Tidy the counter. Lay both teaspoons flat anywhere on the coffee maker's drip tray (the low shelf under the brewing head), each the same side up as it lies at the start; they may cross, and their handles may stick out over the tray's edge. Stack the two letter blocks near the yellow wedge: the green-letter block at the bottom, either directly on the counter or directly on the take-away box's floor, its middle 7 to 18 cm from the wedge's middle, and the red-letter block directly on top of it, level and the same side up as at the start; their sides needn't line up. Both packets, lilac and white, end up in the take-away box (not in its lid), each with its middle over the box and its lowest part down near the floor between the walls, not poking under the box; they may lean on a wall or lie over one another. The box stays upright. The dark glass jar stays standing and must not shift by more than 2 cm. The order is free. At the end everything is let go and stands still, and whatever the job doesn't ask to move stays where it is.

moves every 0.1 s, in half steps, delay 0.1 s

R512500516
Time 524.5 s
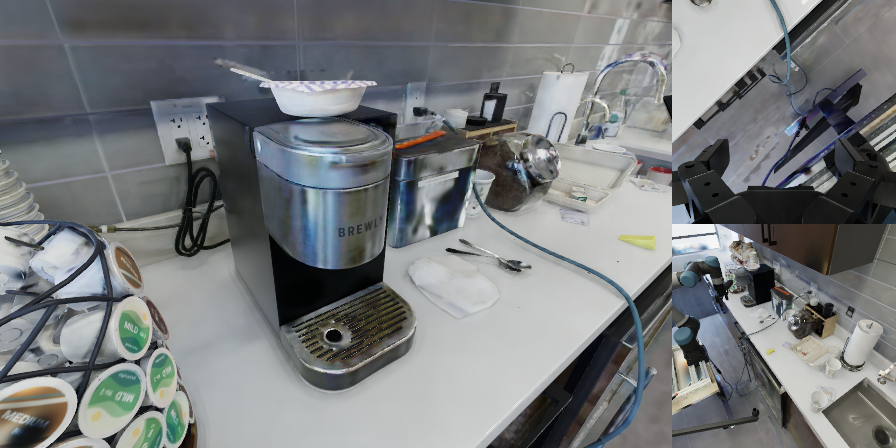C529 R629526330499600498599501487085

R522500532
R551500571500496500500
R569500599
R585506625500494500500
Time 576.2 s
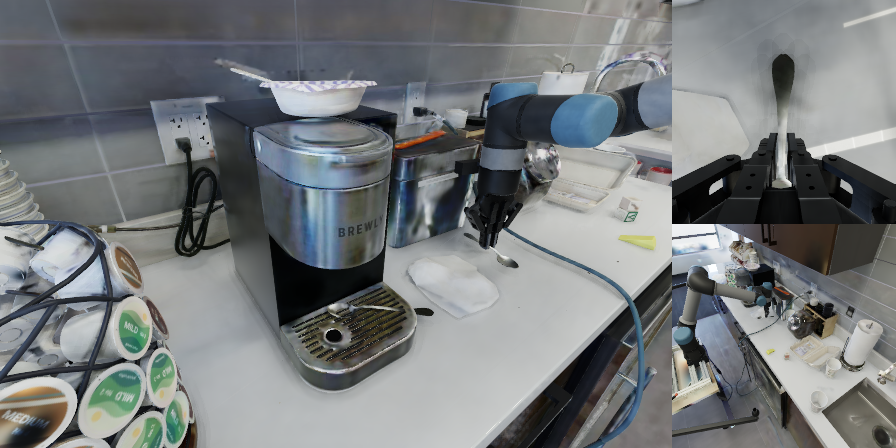C529 R579588393502599488597501525008

R389470389500594502492
R389470389498594502492
R389472387500594502492
R389472387500594502492
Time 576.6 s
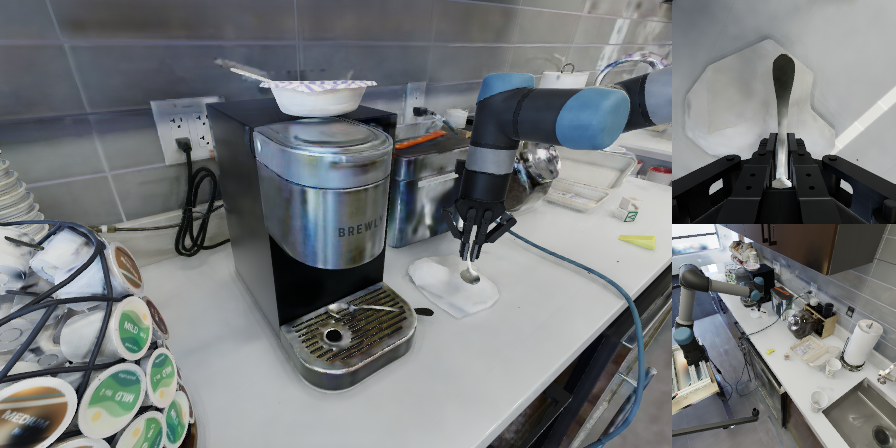C529 R560584374495599488595501468008

R391472387500594502492
R391472389498594502492
R393474391498592502492
R395474393498590502492
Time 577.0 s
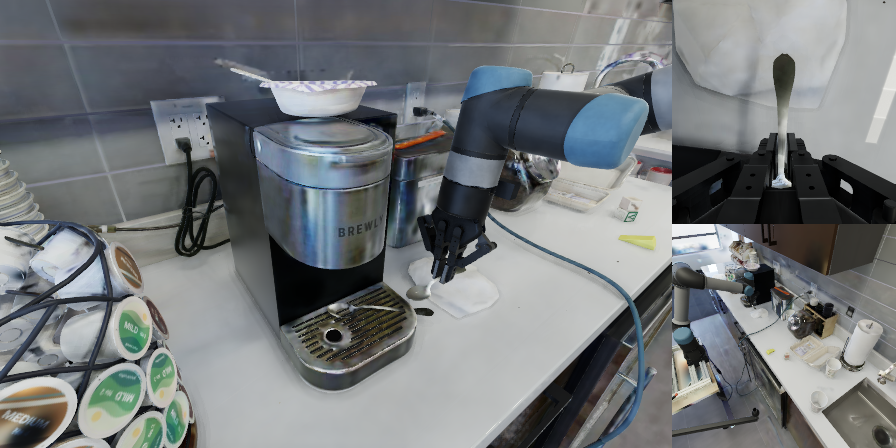C529 R541580354489599492560500420008

R413480409500576502492
R427484425500564502492
R449508455502536502492
R458530472502516502492
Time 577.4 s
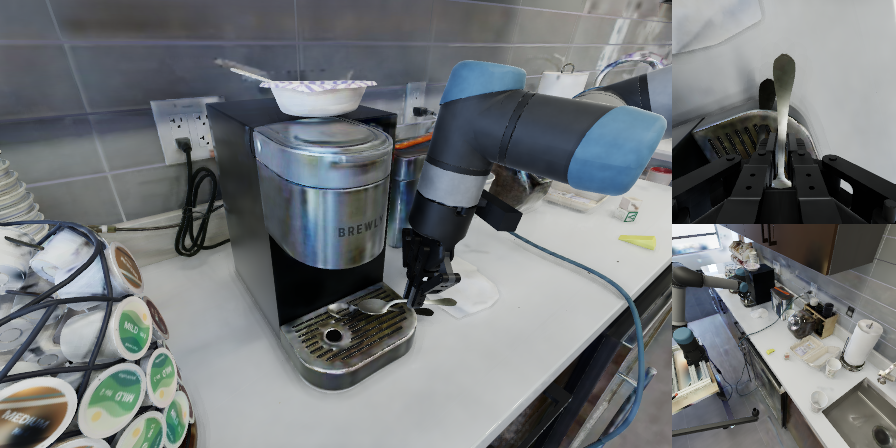C529 R527578339485599497518499402008

R474538490
R480530492
R490514496
R494506496
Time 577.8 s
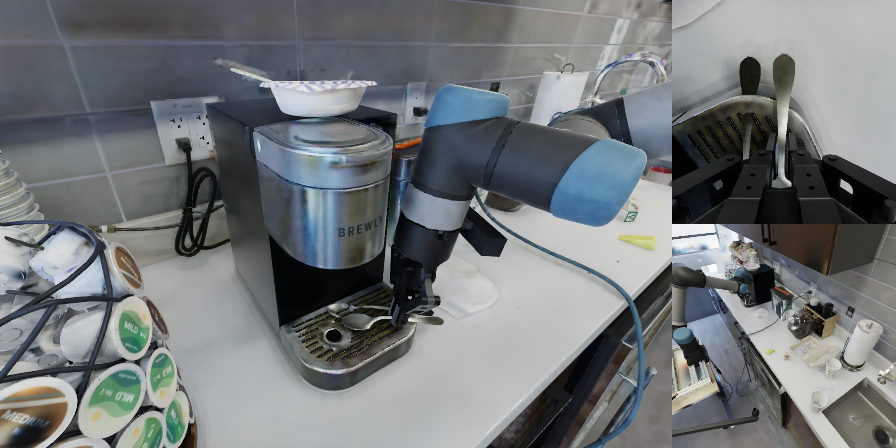C529 R522584336485599498514500401008

hold
hold
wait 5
R500498500500500500517
R500498500500500500517
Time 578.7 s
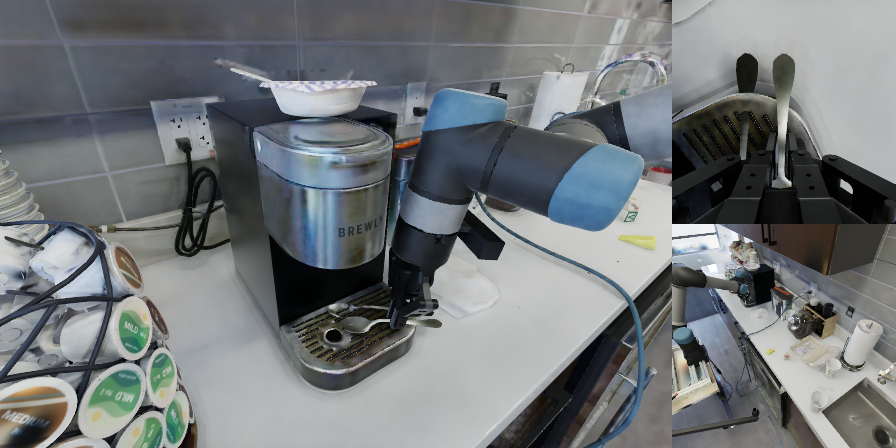C529 R522585336485599498514500401008

R500498500500500500517
R500498500500500500507
hold
hold
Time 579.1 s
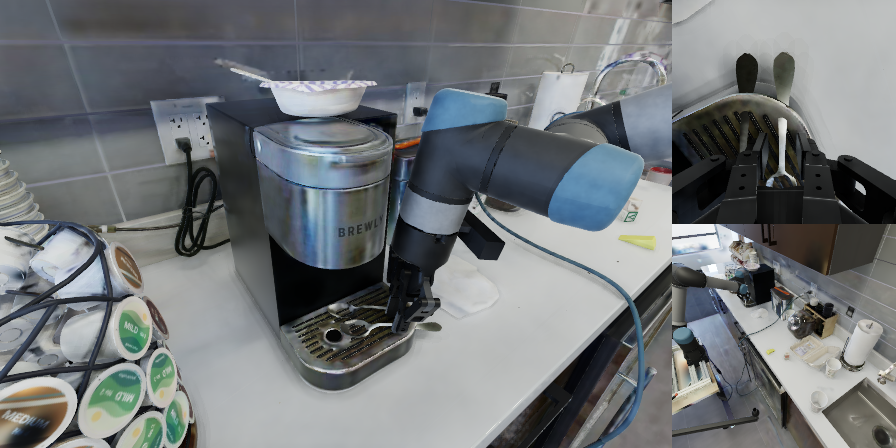C529 R522585336485599498514500401025

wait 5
R506482502
R514466502
R542430509
R566408513
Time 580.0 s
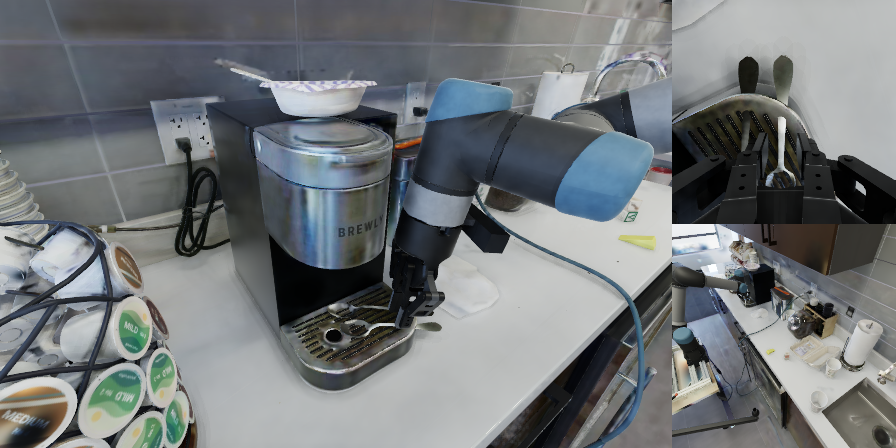C529 R523581336485599498514500401025

R580408515
R576424513
R556454511
R540468508
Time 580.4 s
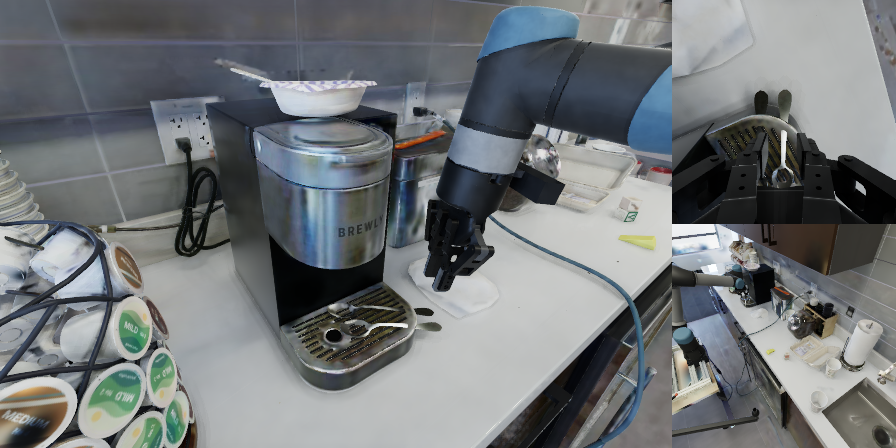C529 R535566338485599498514501401025

R520490504
R512496502
R504502500
hold
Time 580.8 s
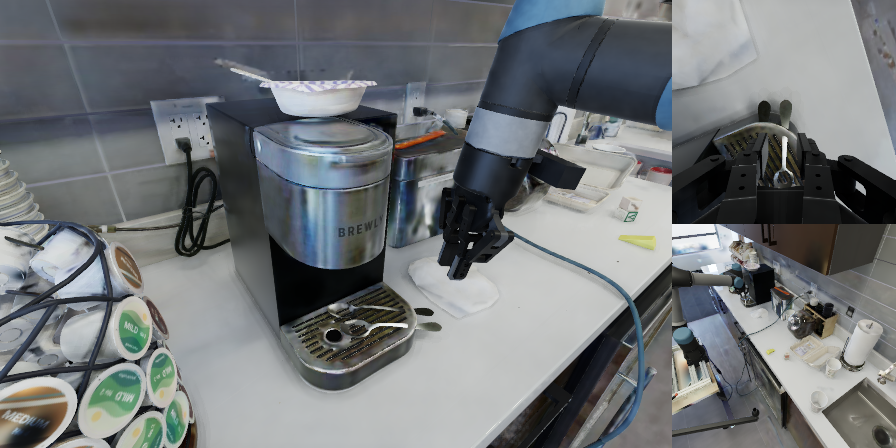C529 R539563339485599498515501401025

hold
hold
hold
hold
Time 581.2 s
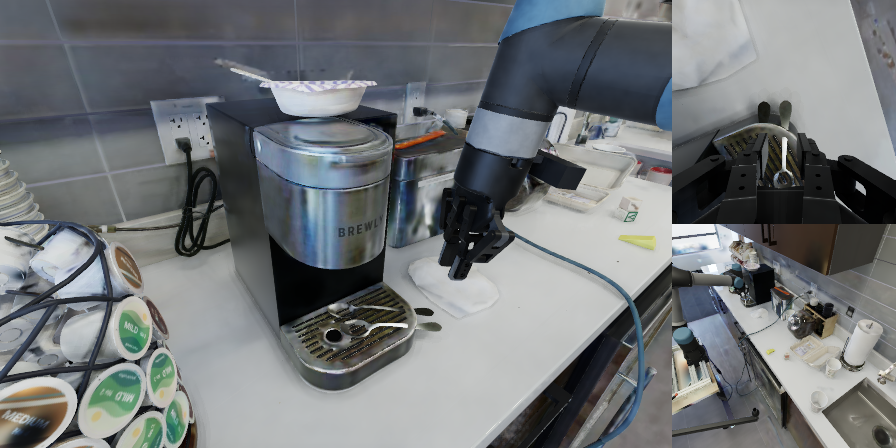C529 R539563339485599498514500401025

hold
hold
hold
hold
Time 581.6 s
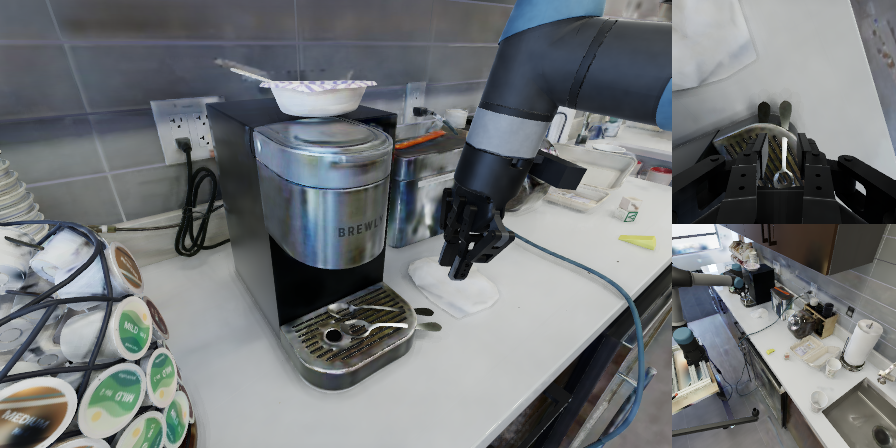C529 R539563339485599498514500401025

hold
hold
hold
hold
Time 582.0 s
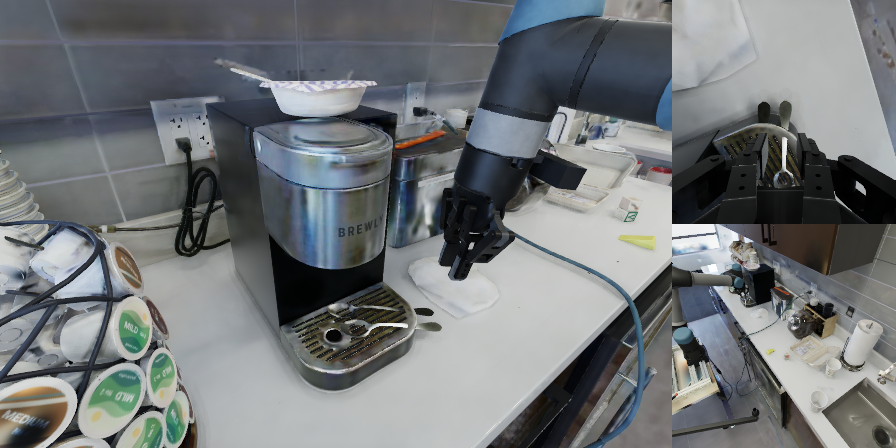C529 R539563339485599498514500401025

done
